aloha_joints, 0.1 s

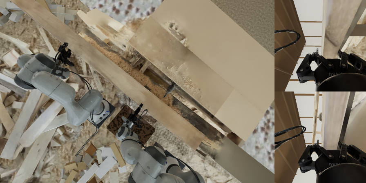R joints 89 51 4 -116 -93 88 78, 246 118 33, 100 6 -1, -1 0 -100, 75. L joints 89 55 0 -107 -109 96 73, 247 1008 32, 94 34 0, 1 -1 -100, 76. Camera 196 127 1094, 11 9 -99, 63 -78 0
[1.560, 0.952, 0.003, -1.866, -1.907, 1.671, 1.276, 0.87, 1.549, 0.885, 0.062, -2.025, -1.621, 1.537, 1.357, 0.86]

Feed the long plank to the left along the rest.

[1.559, 0.942, 0.002, -1.873, -1.908, 1.672, 1.273, 0.86, 1.548, 0.876, 0.060, -2.031, -1.622, 1.537, 1.354, 0.85]
